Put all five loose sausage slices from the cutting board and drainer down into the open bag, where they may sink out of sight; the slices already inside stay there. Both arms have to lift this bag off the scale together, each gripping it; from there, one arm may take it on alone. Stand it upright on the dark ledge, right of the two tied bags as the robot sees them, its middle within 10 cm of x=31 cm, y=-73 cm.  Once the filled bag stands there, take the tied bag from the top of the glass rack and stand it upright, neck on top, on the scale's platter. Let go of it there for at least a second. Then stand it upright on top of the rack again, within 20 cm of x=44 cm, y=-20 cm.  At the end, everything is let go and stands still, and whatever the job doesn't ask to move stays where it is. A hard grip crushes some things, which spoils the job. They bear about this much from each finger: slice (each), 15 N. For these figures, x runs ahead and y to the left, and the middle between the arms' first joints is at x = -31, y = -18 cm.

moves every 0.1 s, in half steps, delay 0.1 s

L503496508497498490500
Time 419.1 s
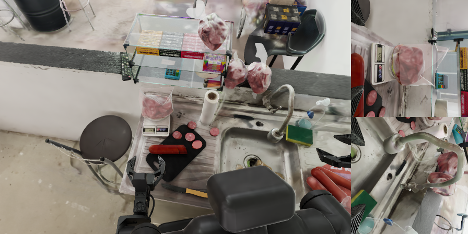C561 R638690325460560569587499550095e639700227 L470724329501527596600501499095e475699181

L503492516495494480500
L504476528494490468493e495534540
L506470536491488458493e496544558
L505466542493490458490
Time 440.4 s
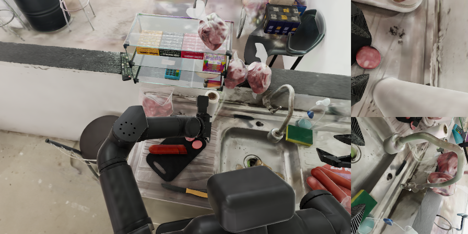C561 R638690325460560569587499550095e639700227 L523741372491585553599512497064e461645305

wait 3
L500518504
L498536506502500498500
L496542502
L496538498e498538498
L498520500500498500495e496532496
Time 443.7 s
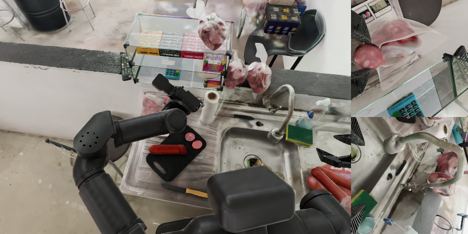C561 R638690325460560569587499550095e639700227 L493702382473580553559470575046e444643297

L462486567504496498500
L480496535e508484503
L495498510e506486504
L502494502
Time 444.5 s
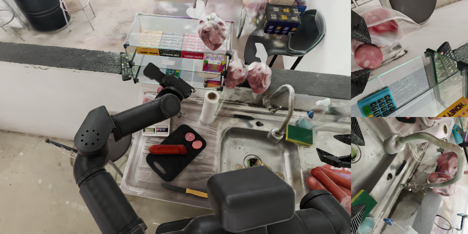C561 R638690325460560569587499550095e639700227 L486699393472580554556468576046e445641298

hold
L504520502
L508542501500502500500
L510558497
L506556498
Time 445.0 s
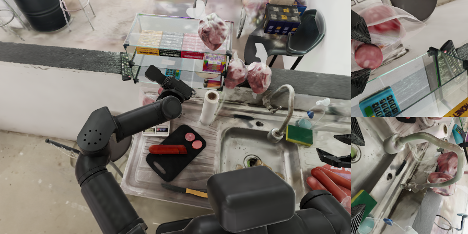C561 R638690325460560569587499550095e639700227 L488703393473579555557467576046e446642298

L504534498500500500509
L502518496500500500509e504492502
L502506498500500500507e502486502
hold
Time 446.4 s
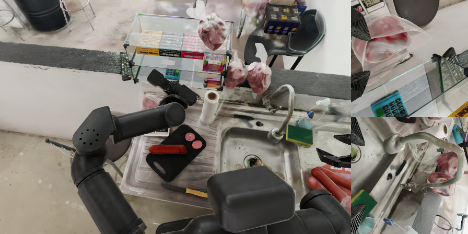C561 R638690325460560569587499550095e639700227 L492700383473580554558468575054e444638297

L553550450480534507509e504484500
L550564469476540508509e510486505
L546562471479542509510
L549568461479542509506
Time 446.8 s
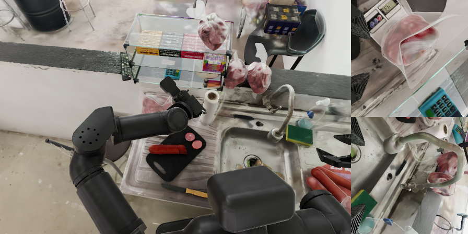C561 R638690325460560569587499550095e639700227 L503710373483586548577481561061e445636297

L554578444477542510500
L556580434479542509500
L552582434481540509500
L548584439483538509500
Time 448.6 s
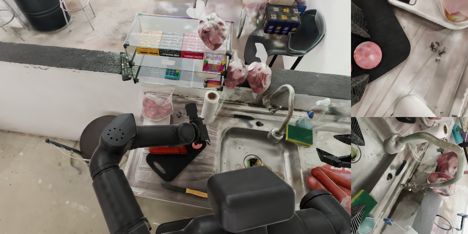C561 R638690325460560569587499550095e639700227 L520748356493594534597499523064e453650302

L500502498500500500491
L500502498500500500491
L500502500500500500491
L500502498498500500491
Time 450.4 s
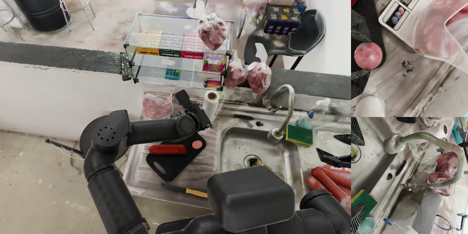C561 R638690325460560569587499550095e639700227 L512729366484591539584492554048e451645301

L469452548516454493500
L469448550516454493500
L462434537518454499500e533462512
L457420523518454505500e537444512
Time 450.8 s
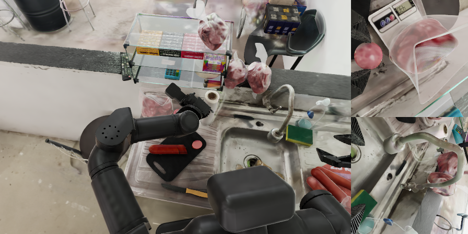C561 R638690325460560569587499550095e639700227 L504719375473587541560482578048e455644302

L451402513521460511500
L444398508521462515500
L442420534515472511500
L442444568511482507500
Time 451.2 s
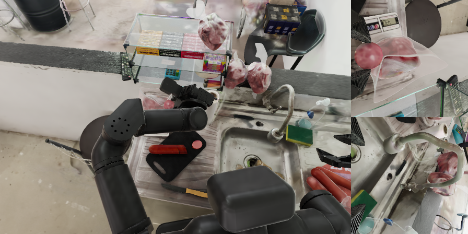C561 R638690325460560569587499550095e639700227 L494702377455580540537475590048e461634304

L448470568506490504500e512482501
L466486558e512490501
L484488533
L493494513
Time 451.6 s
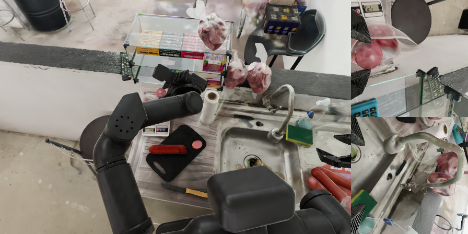C561 R638690325460560569587499550095e639700227 L485697389451577541532473591048e463631304

L502498502
L502498502
L502496502
L502496502
L502496502
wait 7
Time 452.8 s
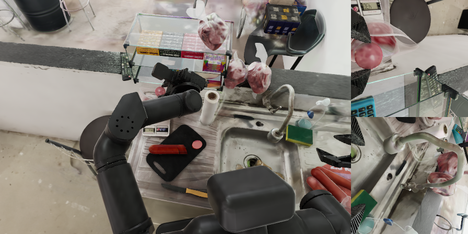C561 R638690325460560569587499550095e639700227 L485697390451577541532472591048e463631304

L500520502
L502540502500498500500
L500552500
L498550500
L496532498500498502508
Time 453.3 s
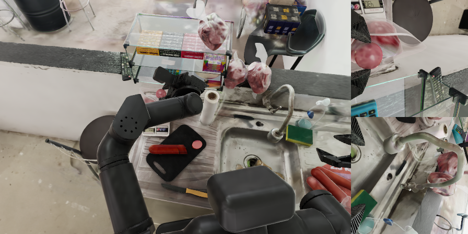C561 R638690325460560569587499550095e639700227 L485703390451577541531472591048e465634305

L498518496500500502508
L500508498500500500506
L498506498
L498504498
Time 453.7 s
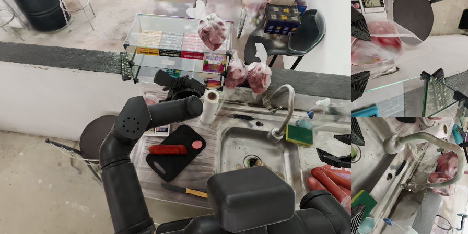C561 R638690325460560569587499550095e639700227 L485706390450576541531472591054e465636305

L498504500
L498504500
hold
hold
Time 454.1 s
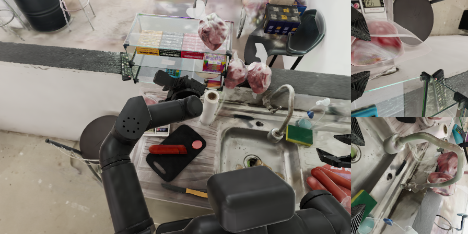C561 R638690325460560569587499550095e639700227 L485706390450577541531472591054e465636305

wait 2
L502468496
L504434494
L527438458
L547466419
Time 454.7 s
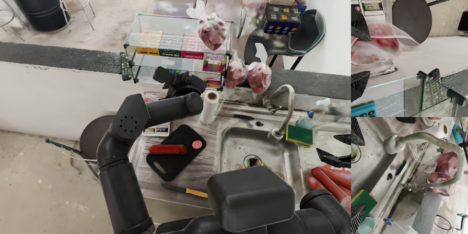C561 R638690325460560569587499550095e639700227 L485699388450577540530472591054e464633305

L571522423496518494506
L581556449493530488506
L578584461487532487509
L580594467483536487506e488550503
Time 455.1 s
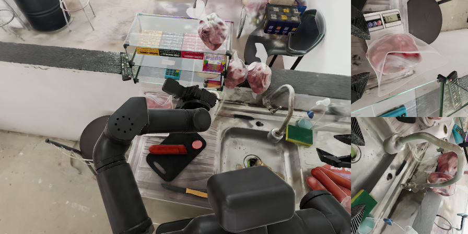C561 R638690325460560569587499550095e639700227 L500704375460580544541473587059e463632304

L575586445477532491505
L571574423474528498500
L572564413474528502500
L570560405474528504500
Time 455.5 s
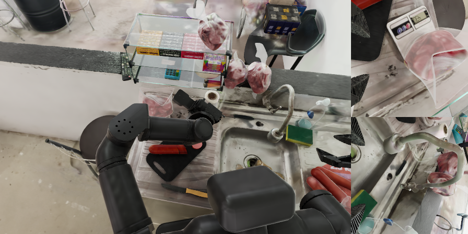C561 R638690325460560569587499550095e639700227 L514721363473589538558484580065e463640305

L564562410474526504500
L560564414474524504500e526546506
L538566443484516503500e520552503
L522570470492508501500
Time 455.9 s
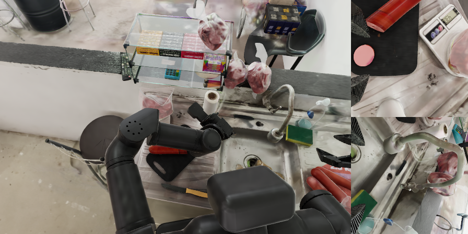C561 R638690325460560569587499550095e639700227 L527733347476593527572498570065e468646306

L505544488
L502516494
hold
hold
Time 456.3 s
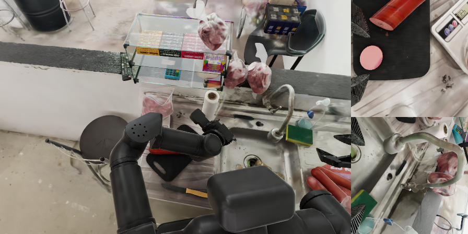C561 R638690325460560569587499550095e639700227 L528740344477594525573500568065e469651306

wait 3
L500518502
L500536506
L498540502500498500500
L498534500
L500522498500500500495
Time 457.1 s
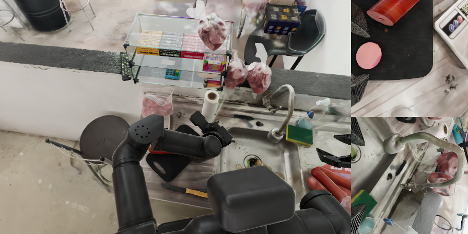C561 R638690325460560569587499550095e639700227 L528747345477594525573499568065e471655306

L500510498500500500495
L500502500500500500491
L500500500500500500491
L500500500500500500491
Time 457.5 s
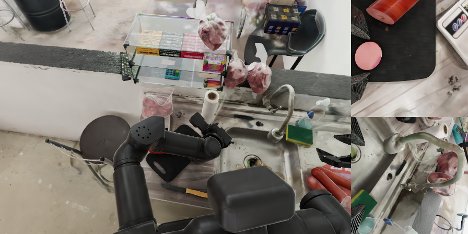C561 R638690325460560569587499550095e639700227 L528748345477594525573500568058e471656306

L500500500500500500491
L500500500500500500491
L500500500500500500494
hold
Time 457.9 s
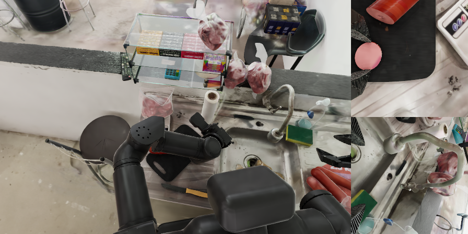C561 R638690325460560569587499550095e639700227 L528748345477594525573500568049e471655306

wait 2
L498466504
L496430506502498500500
L479414545512484495500
L463422575520474493500
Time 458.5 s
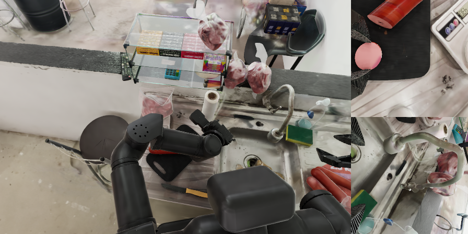C561 R638690325460560569587499550095e639700227 L528740346476594526571499570048e469652306

L446434594526466494500
L445442602528462492500
L438442596526464494500
L434434589526464496500
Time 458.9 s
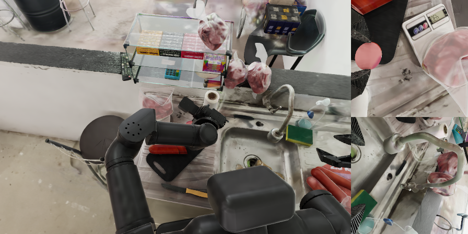C561 R638690325460560569587499550095e639700227 L517728364474590536553482583048e466647306

L430416563522468505500
L426404537517474511500
L425398523513482517500
L423398515509484519500
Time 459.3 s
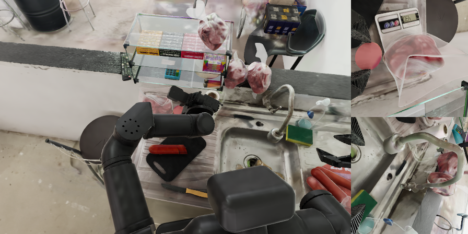C561 R638690325460560569587499550095e639700227 L501709375460582541535472590048e466638305

L424420539505488514500e495436488
L428438565505492510500e493458490
L438462568504494506500
L456484561
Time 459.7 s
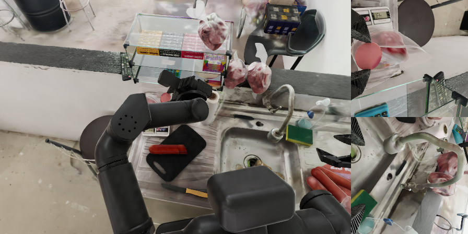C561 R638690325460560569587499550095e639700227 L489698384451577540532473591048e465629304

L478498532
L493500509
hold
hold
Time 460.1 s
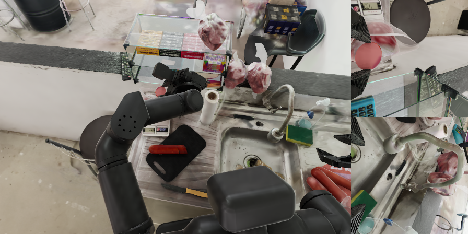C561 R638690325460560569587499550095e639700227 L485697390451577540531472591048e465631304

hold
L500520500
L500540500
L498550498
L498546500
L498528500500500502508
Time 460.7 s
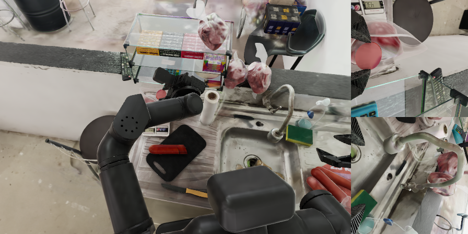C561 R638690325460560569587499550095e639700227 L485704390451577540531472591048e465634305

L498512498500500502508
L498502500500500500506
hold
hold
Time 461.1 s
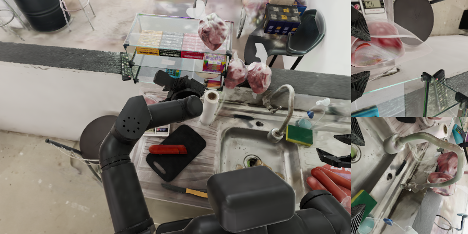C561 R638690325460560569587499550095e639700227 L485706390450577540532473591055e465635305

hold
R485470517502488504491 L500466498
R470440534504476506491 L502432496
R459412551509466507480 L498432502503522508500
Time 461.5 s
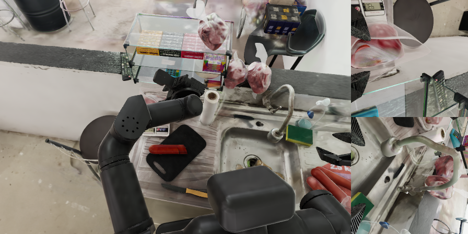C561 R636687326455559567584501555092e643698231 L485703389450577539531474591055e464634304

R452396559511460509484e576436593 L492458503501542516500
R446392564511460507477e571424598 L482480495499552520509
R448394562508462505484 L480482495499556522509
R432402561506462504479 L478486493498556524511
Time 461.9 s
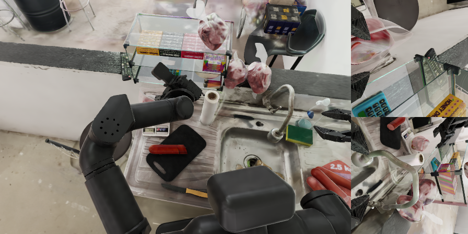C561 R625668337434551554565503576069e655686249 L484696390457572555561478576059e453626299

R422408559506464504486 L480486495500558524507
R410420556504468500482e528406586 L478486495499558522508
R401430553502472496488e521394577 L474486494497556522506
R397446545497476490486 L476482496497556522508
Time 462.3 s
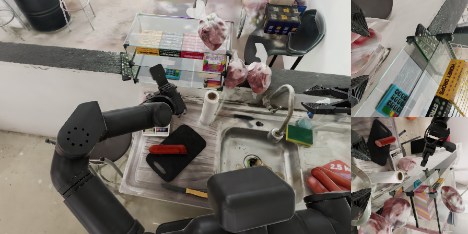C561 R604651350420549534541504591045e661668271 L481694389476566571593494537070e438619288

R389456541495480488491 L476482498499556522506e446490445
R384470536495486484491 L474482498499556522507e453496449
R378478532495490482495 L474486498495554520505
R361488525495490478500 L474482502495554518506
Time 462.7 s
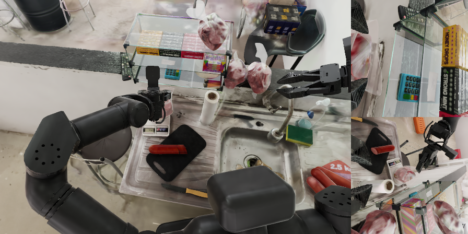C561 R585648357421557524533507594035e659653285 L478692388496566575600508498077e430617279

R349494520494492476500e410432620 L472480504495554518500
R352500512494492476500 L470484502491554519500
R371506513492498476500 L472484504491556519500
R379514516490500477500 L472482506489556519500e504496504
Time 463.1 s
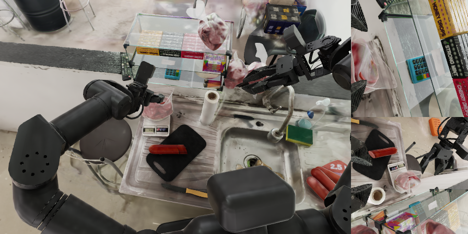C561 R554652361432572515531509595034e640638307 L475690387522572566585520450082e429612274

R379516516490500477500 L472486504487554517500e511502513
R375530516493498480500 L480486507487552513500
R377538516493498484500 L480492507485550515500
R379554514493496490500 L478494507485546515500
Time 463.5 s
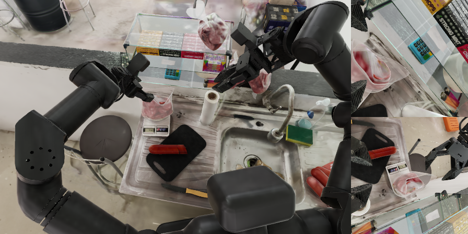C561 R533657365442580511533511594034e623626316 L471687387536580548558521422082e431612277

R383562516494494496500 L478496507485546515500
R389576519496494502500 L478498507487540513500
R395586519496494506500e439528514 L482500507491534511500e529532544
R405596520499492512500e461542513 L486502507495522508500e518528531
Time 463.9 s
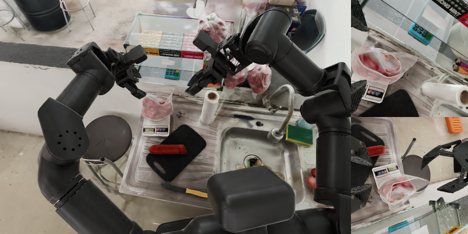C561 R509669369441581507530513595034e604628322 L468686387540588526527515405082e439614285

R420600527501494514500 L494502506496512504500
R425610523501492520500 L500500504498506502500
R427616521502490526500
R449608515502492524500
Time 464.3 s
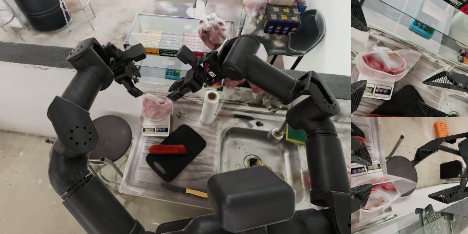C561 R491686376430571507522513597034e599640323 L467686388539590520519514403082e441617289

R463594511501494520500
R482554503499496510500
R498526498e496526496
Re496512498
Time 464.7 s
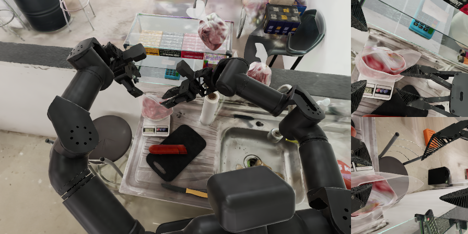C561 R485701378422563505517514598034e599653323 L467686388539590520519514403082e441617289

R496498496
R498502496
hold
hold
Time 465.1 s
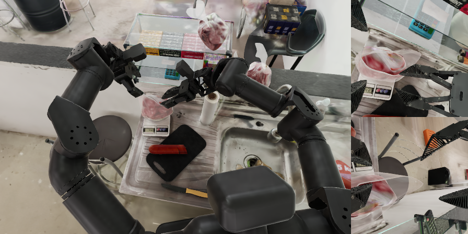C561 R485701378422563504517514598034e597654323 L467686388539590520519514403082e441617289

hold
R484514507 L502504500
R471526514 L504510502
R465534510 L510522503
R464532506 L514530505
R466528502 L516536505
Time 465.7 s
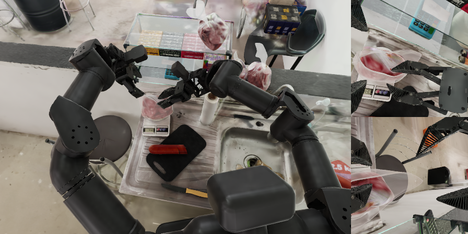C561 R480705381422562505517514598034e591655323 L468688389539590521519514403082e442618290

R470526500 L518540507
R484516499500500500493 L516538507
R494508498500500500493 L514536505
R500502502500500500486 L510524503
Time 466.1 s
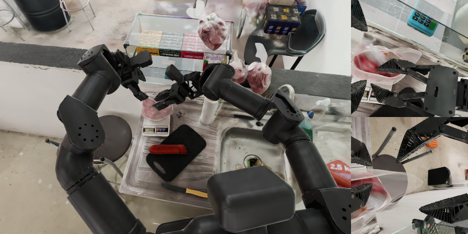C561 R475709381422562504517514598031e586656322 L471696390539590520519514403082e443621292

R500502502500500500486 L508516501
R502502502500500500486 L504508502500500498493
R502502502500500500488 L502504502500500498493
R502502500500500500490 L500500500500500500486
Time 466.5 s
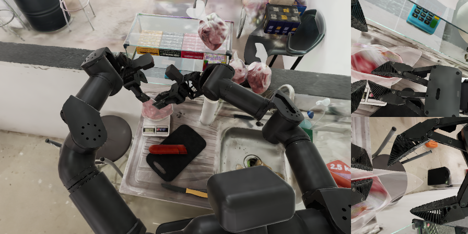C561 R475709381422562504517514598015e586656322 L472699391539590520519514403079e444623293

R502500500500500500492 L500500500500500500486
R502502500500500500493 L500498500500500500486
R502502502500502500493 L500498500500500500486
R500502502500500500494 L500498502500500500486
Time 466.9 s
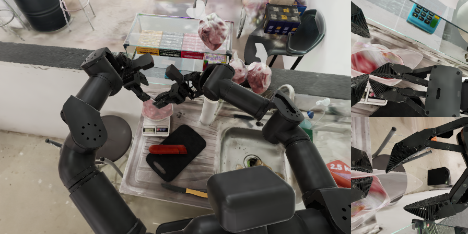C561 R475709381422562504517514598008e586656322 L472699391540590520519513403063e444623293

R500500498500500500495 L498500502500500500486
R500500496500500500495 L498500502502500500486
R498500494 L498502502502500500486
R495500492 L496500502500498500486
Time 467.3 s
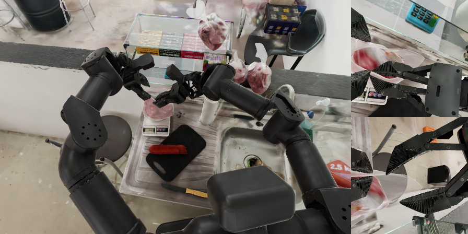C561 R475709382422562506518513598006e586657322 L473699390540590519518513402049e444623293

R495500492 L494500504500498502486
R495500492 L494500504502498502486
R495500492 L494500504502498500486
R495500492 L494502504502498500493
